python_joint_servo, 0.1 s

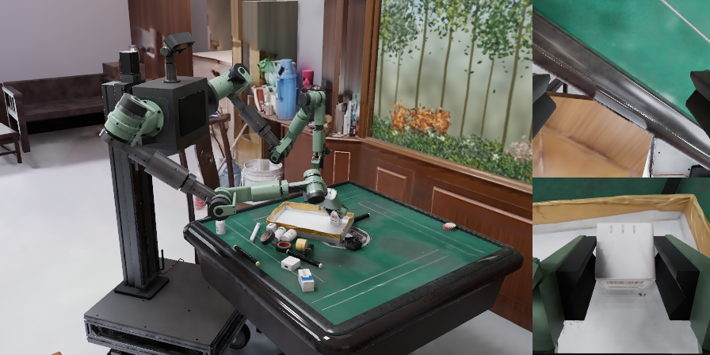R joints 150 -100 -86 -41 42 74 -61, 577 102 63, 12 71 -70, 98 -18 -2, 33. L joints 49 82 -89 -108 -31 141 -37, 421 437 107, 3 -4 -100, 2 -100 4, 75. Camera 936 -1678 866, -32 88 -34, 94 34 0
right.servo_j([2.615, -1.753, -1.507, -0.722, 0.725, 1.295, -1.065])
right.gripper.move(0.033)
left.servo_j([0.849, 1.437, -1.554, -1.879, -0.541, 2.465, -0.644])
left.gripper.move(0.075)

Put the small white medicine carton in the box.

right.servo_j([2.616, -1.744, -1.537, -0.722, 0.751, 1.289, -1.054])
right.gripper.move(0.047)
